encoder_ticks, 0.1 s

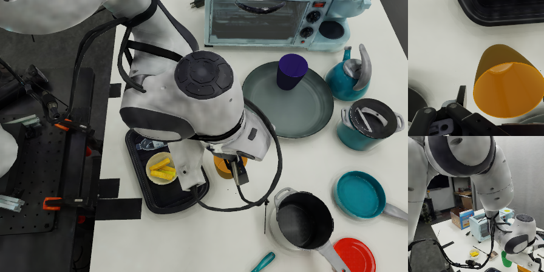R joints -13 24 9 -135 7 172 -28, 551 -39 78, 20 6 -98, -27 96 0, 88. Camera 466 -281 692, 4 44 -90, 100 -7 1
1895,2323,2147,508,2125,4005,1732,88

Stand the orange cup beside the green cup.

1896,2320,2146,506,2125,3999,1734,88
